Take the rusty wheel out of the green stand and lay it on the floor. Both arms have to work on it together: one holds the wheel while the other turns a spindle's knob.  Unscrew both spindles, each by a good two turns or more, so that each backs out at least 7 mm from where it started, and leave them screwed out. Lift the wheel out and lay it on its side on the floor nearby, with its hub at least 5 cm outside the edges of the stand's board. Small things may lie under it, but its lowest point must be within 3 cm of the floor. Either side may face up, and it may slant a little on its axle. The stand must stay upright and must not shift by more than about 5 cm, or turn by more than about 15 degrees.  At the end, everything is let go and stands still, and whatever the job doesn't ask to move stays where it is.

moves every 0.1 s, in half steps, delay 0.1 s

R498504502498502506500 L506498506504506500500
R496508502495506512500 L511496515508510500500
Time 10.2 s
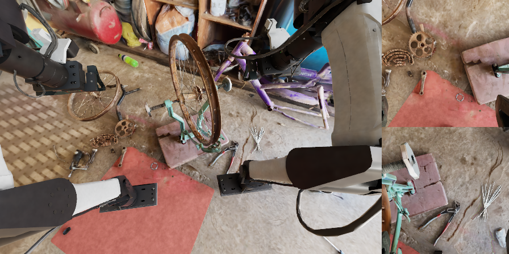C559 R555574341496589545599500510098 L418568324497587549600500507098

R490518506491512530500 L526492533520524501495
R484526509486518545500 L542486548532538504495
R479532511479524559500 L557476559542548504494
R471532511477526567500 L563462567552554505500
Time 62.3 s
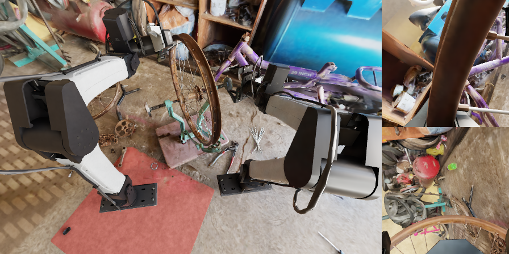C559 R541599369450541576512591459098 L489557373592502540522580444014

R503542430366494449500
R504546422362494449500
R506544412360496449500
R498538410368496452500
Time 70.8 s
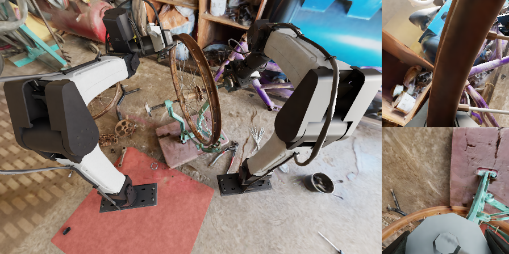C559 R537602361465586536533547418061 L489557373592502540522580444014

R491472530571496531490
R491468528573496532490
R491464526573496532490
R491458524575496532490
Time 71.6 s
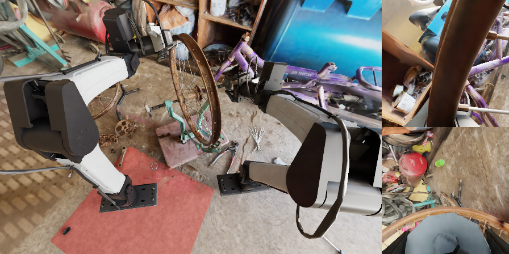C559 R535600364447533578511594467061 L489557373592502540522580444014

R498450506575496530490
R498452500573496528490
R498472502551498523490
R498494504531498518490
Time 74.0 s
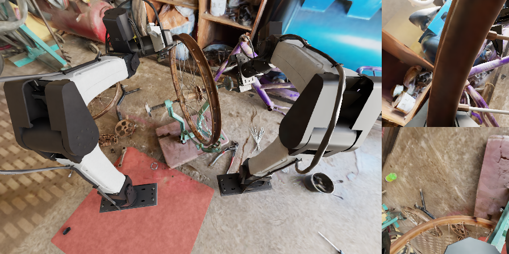C559 R540600370465586538531548418098 L489557373592502540522580444014

R490522415408496465500
R486516421431498477500
R486506427452502490460
R483502433464502498460
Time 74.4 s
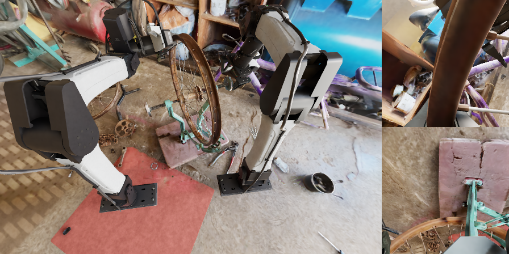C559 R541603366483598510539515409080 L489557373592502540522580444014

R477500447474502507473
R468496466481502513494
R465496470485500513500
R463496474485500513500
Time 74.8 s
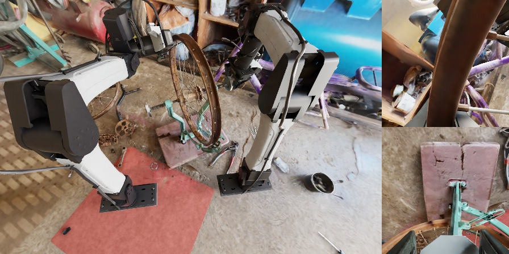C559 R543603363486599505538510408054 L489557373592502540522580444014

R465496474487500513500
R465496474487498513500
R463494484499498518500
R460494496511496523500
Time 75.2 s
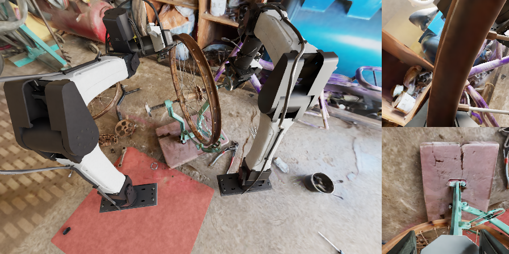C559 R543603363487599504537509407054 L489557373592502540522580444014

R458490502529494529500
R456484506544494538500
R454478508556492545500
R451472510562488547500
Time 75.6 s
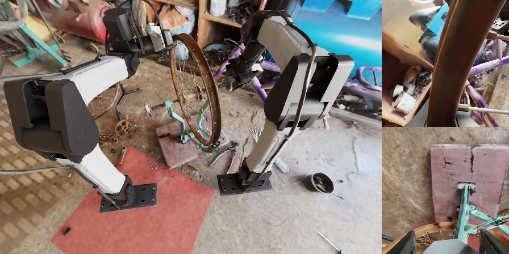C559 R543604363481596522534527410054 L489557373592502540522580444014

R452468508564486545500
R454466506564482545500
R454468500560482543500
R456472494558480541500
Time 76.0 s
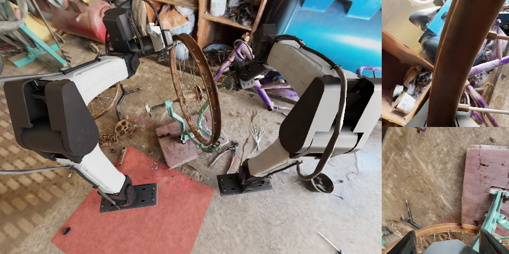C559 R542603366470581550529558423054 L489557373592502540522580444014

R459480484542482534500
R461490476527484529500
R463490476513484523537
R463492476505482520537
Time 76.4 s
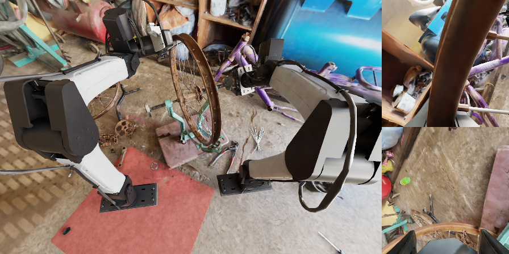C559 R540603366461568562524573435070 L489557373592502540522580444014

R473492481501486512520
R498490492504496504500
R508494494
R512494497
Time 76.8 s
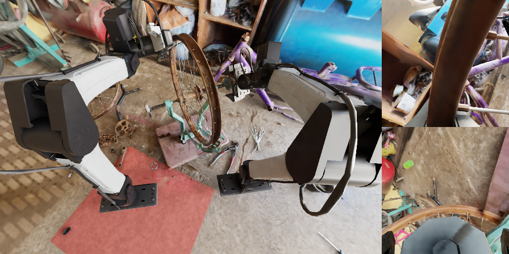C559 R534602364452565559523574436090 L489557373592502540522580444014

R524486491506500498500
R533478486506498498500
R550452468512492505500
R556428451517484511500
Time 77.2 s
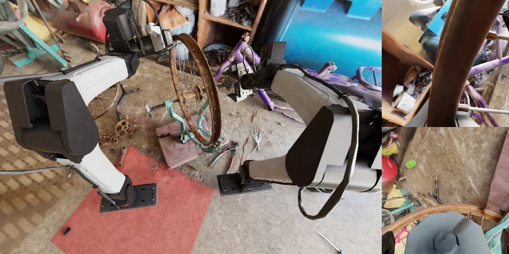C559 R538600361451564560521575437090 L489557373592502540522580444014

R527406445529474517492
R489390445537466522492
R446392453541458526489
R428394462539454530494
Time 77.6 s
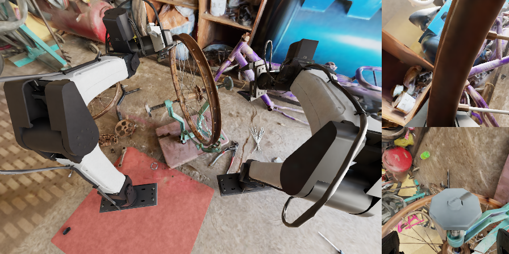C559 R541587354439549562518585450080 L489557373592502540522580444014

R421398476539454530491
R419398486539456530494
R414392492539454528491
R414390492537454528494
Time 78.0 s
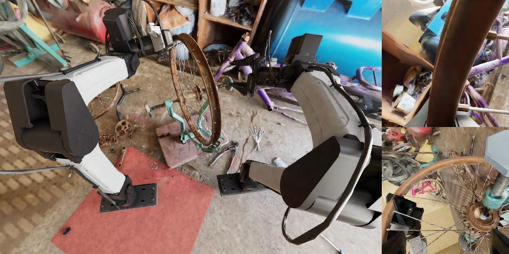C559 R528574351420530553513593466069 L489557373592502540522580444014

R418394492535454526492
R422392494535454526495
R426396492533452522493
R428400491531450520495
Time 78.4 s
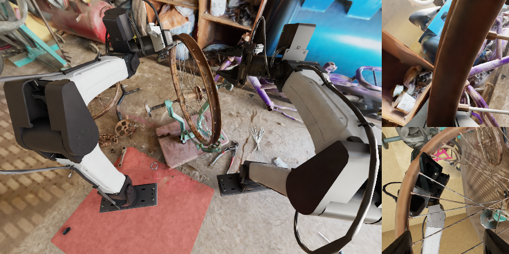C559 R514561348407512535506598481059 L489557373592502540522580444014

R442412489527458515495
R455428486523464511500
R476448491520480507500
R490464500516490503500
